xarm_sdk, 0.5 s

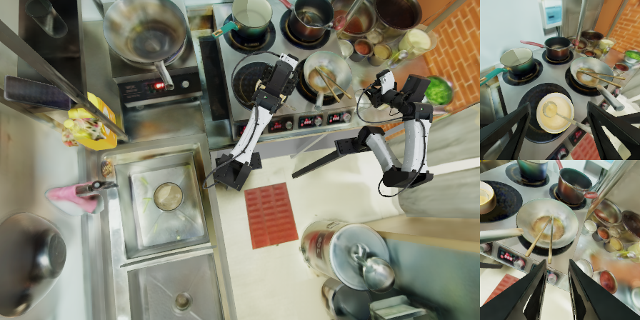R 194 -288 552, 76 16 -63, 38 -90 23, 33. L 265 108 622, 70 -52 -49, -59 -81 0, 83. Camera -212 437 1382, 21 -14 -97, -18 -98 10
right.set_servo_cartesian([193.5, -288.2, 551.6, 160.2, -47.9, 38.0])
right.set_gripper_position(285)
left.set_servo_cartesian([265.2, 107.8, 621.9, 179.8, -60.9, -36.2])
left.set_gripper_position(723)

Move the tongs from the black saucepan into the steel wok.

right.set_servo_cartesian([189.8, -285.7, 545.2, 162.4, -47.0, 36.9])
right.set_gripper_position(294)
left.set_servo_cartesian([265.1, 107.9, 621.7, 179.8, -60.8, -36.2])
left.set_gripper_position(727)
